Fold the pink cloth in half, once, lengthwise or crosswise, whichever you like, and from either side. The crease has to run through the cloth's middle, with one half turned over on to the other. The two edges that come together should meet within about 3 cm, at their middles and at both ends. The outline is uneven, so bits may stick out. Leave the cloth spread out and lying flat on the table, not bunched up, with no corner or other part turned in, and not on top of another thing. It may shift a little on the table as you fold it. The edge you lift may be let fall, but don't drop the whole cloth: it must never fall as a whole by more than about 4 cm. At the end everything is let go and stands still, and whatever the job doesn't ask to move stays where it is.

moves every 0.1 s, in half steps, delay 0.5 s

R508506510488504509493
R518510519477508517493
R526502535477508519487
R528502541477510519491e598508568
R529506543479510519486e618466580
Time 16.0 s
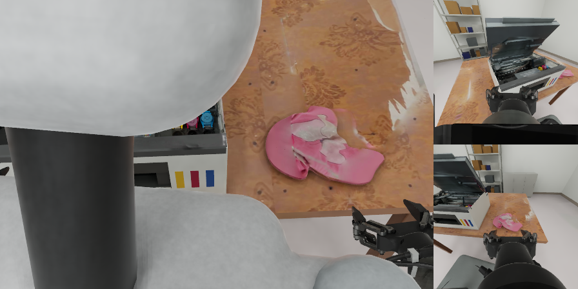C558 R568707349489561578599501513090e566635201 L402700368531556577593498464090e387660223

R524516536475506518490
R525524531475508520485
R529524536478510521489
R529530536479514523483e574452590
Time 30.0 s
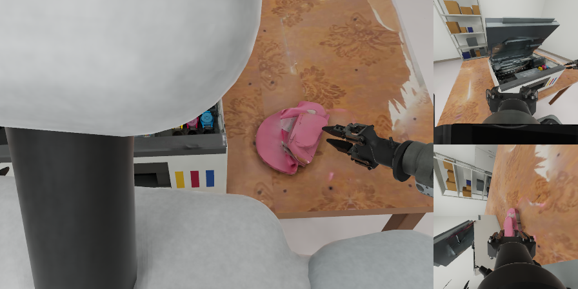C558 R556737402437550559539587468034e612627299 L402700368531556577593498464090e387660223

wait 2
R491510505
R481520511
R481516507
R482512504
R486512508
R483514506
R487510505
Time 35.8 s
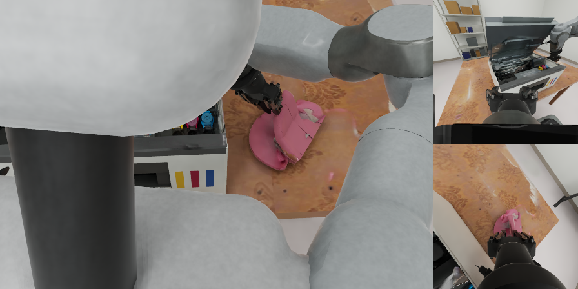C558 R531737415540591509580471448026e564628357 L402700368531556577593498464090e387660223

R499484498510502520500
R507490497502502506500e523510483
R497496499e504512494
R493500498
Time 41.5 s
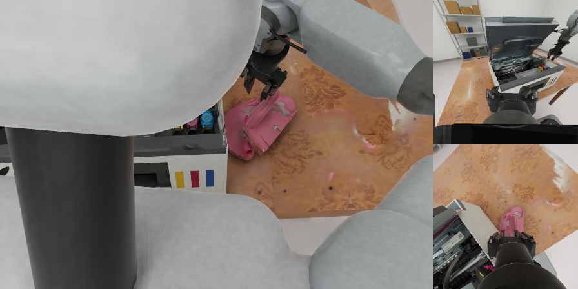C558 R520728419494599512581511443031e584637342 L402700368531556577593498464090e387660223

hold
hold
hold
hold
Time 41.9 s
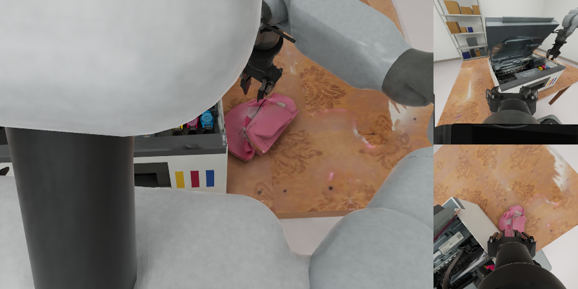C558 R519728419496600508581508442031e581638344 L402700368531556577593498464090e387660223

R515502490511502511500
R530502478519504523500
R552506468523508526500
R555508469523510526500e587526384
R548510469522508524500e573524383
R544512469522508524500
R540514470523508526500
R541516472523510526500
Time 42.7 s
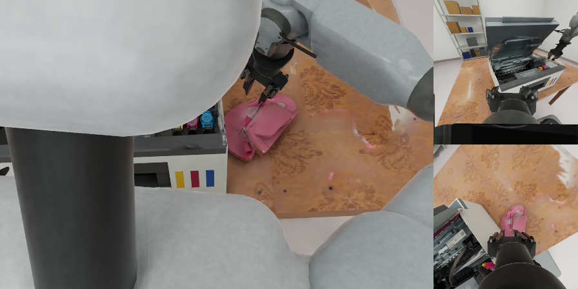C558 R521728417485597518579523443031e589639336 L402700368531556577593498464090e387660223

R541522472522510524500
R535524474521508522500
R531526475521508522500
R528526477520506525500
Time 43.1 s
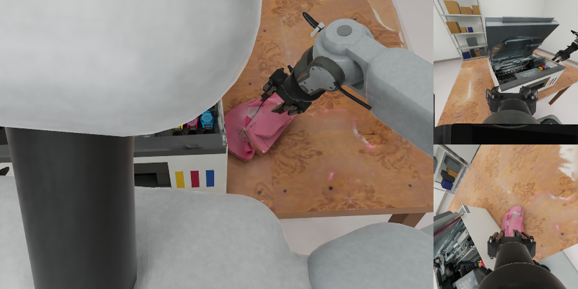C558 R527728413468588536570547446031e603641315 L402700368531556577593498464090e387660223

R525534476520506525500
R526536479519508523500
R518540478519508523500
R514540482520508525500
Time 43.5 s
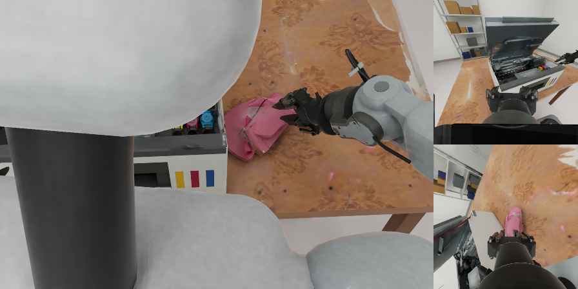C558 R531730411455572553555569453031e610639299 L402700368531556577593498464090e387660223

R507542485519506523500
R501540487516504520500
R498534490512502515500
R497528493509502512500
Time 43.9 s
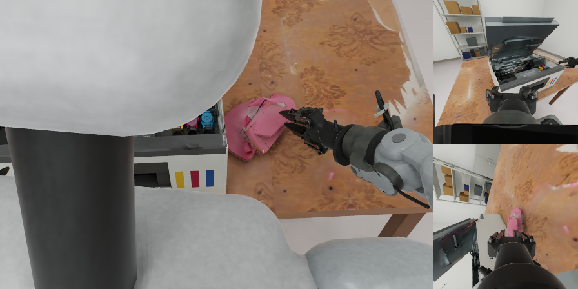C558 R535732409445552566538585465031e611640292 L402700368531556577593498464090e387660223

R494522496508502510500
R494520496508502510500
R494520496509502512500
R496520495508502510500
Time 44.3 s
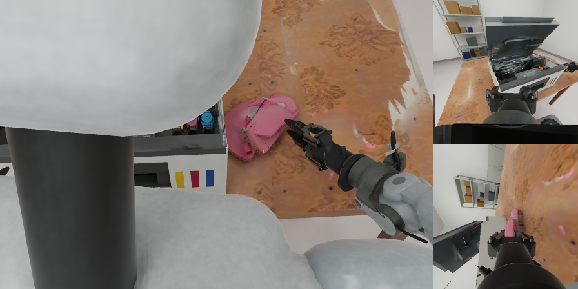C558 R536737408442532575523595477031e609647291 L402700368531556577593498464090e387660223

R494516496504502505500
R495510498
R497502499
hold
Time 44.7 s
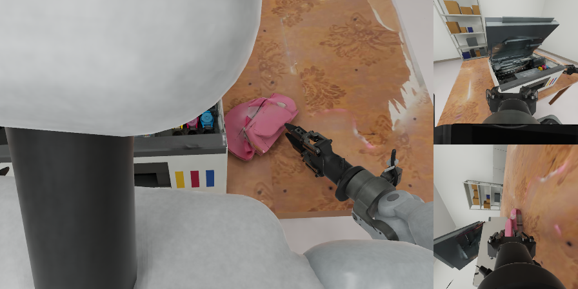C558 R536740408441522578515598484031e606653292 L402700368531556577593498464090e387660223

hold
R491504505503500503489
R483506511507500506489
R478508510507498506492
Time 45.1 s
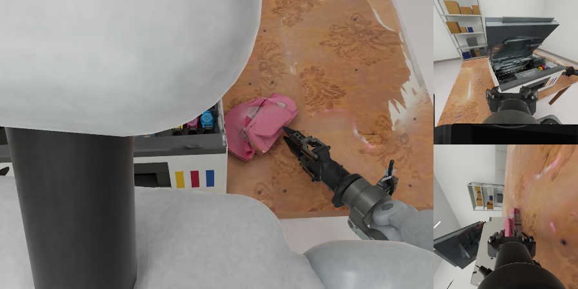C558 R535742407441518579511598486031e603657293 L402700368531556577593498464090e387660223

R480506510504498505500
R486504509503500503500
R486502509503500503500
R486502508503500503500
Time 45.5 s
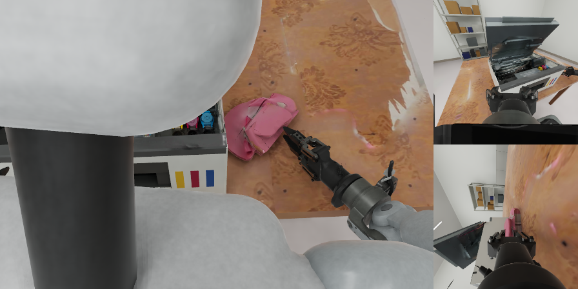C558 R535742408441516579510599488025e603658294 L402700368531556577593498464090e387660223

R485502506
R486502503501498502480
R486504503501498502480
R493502503501500502490
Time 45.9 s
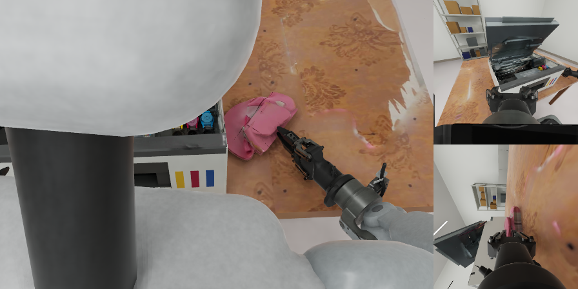C558 R532743410440511579507599491020e600663296 L402700368531556577593498464090e387660223

hold
hold
hold
hold
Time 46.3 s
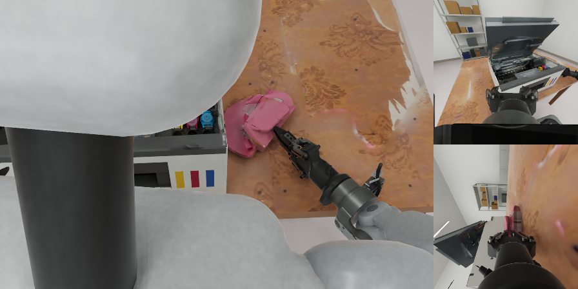C558 R530744411440510580506600492006e598664297 L402700368531556577593498464090e387660223

hold
hold
R508494499493500492532
R516490496486500486532
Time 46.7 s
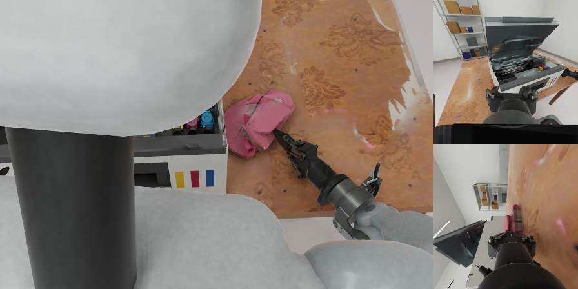C558 R529744411440509579505600492000e598665297 L402700368531556577593498464090e387660223

R513484501485500484525
R504490505483500483508
R491494510489500489507
R483494513499500496507
R483500511500500500507
R482494509498498501507
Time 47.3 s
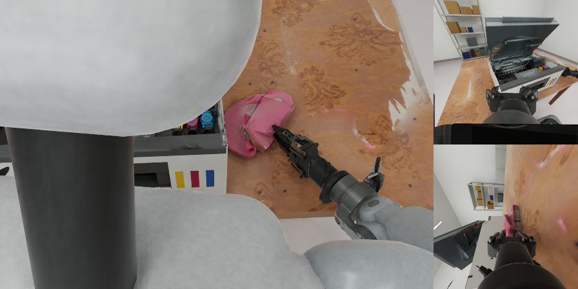C558 R530744411441518578511598485024e601661296 L402700368531556577593498464090e387660223

R488488507500498500506
R488488507500500500506
R488496507500500500506
R489500504500500500506
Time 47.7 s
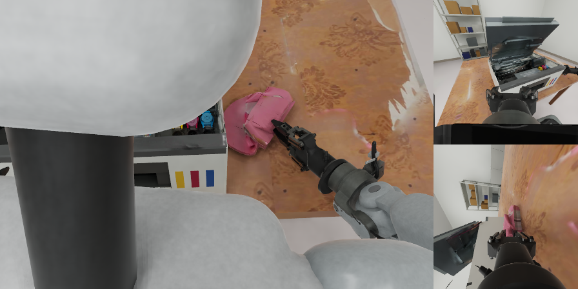C558 R529743413443526578517596480025e603657296 L402700368531556577593498464090e387660223

R492500501500500500473
R495502498498498501472
R497502497498498501481
hold
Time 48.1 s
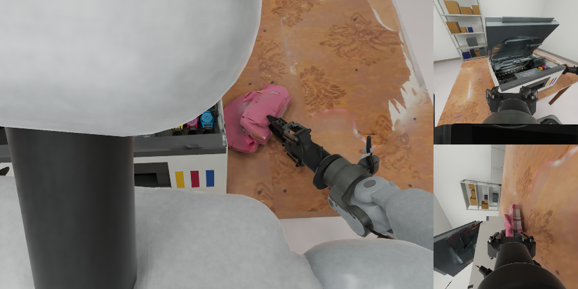C558 R527741415442526577517596480026e603657297 L402700368531556577593498464090e387660223

hold
hold
hold
hold
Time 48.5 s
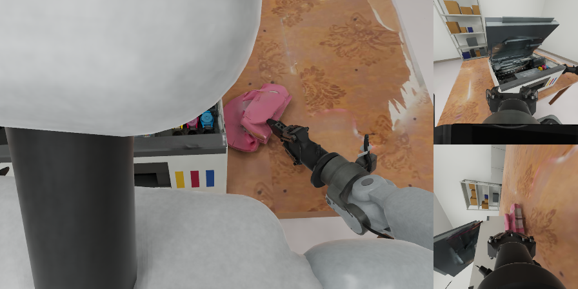C558 R526741415442526577517597480000e603657297 L402700368531556577593498464090e387660223

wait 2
R513498495493498492535
R522496490489496487535
R528486494491496488528
R520490497495498491511
R518494496494498489510
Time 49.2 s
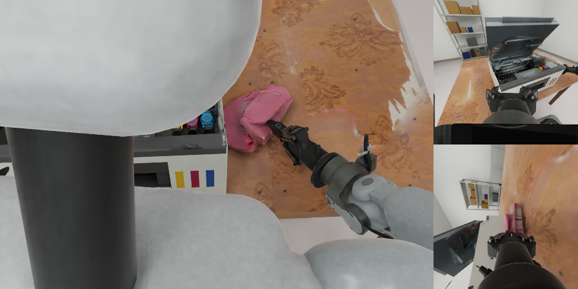C558 R526741415442526577517596480000e603657297 L402700368531556577593498464090e387660223

R515496494492498490509
R515494494492498490509
R515494494492498490509
R515494494492498490509
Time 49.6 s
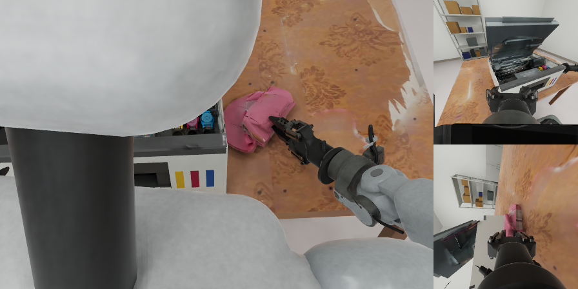C558 R529741414442535574524594474025e605652296 L402700368531556577593498464090e387660223

R516496496492498490509
R512498498496498495508
R508500499499500498508
R506502498499500498508
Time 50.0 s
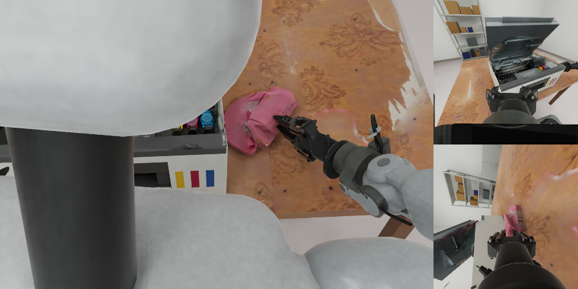C558 R531739413444543571531590470026e607648295 L402700368531556577593498464090e387660223

R504504499499500498508
R504504499499500498505
R503506497
hold
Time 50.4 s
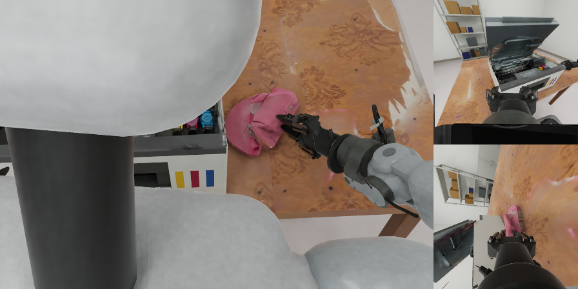C558 R533738412444548568535588467027e609645295 L402700368531556577593498464090e387660223

hold
hold
hold
hold
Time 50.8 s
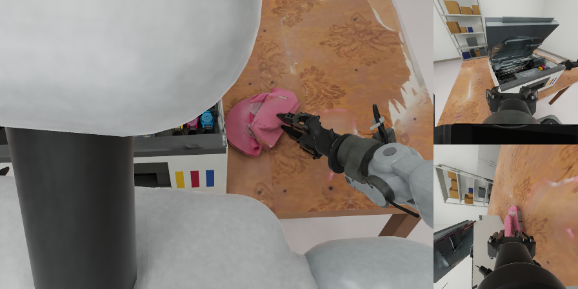C558 R533739412445549568536587467033e609645295 L402700368531556577593498464090e387660223

hold
hold
hold
hold
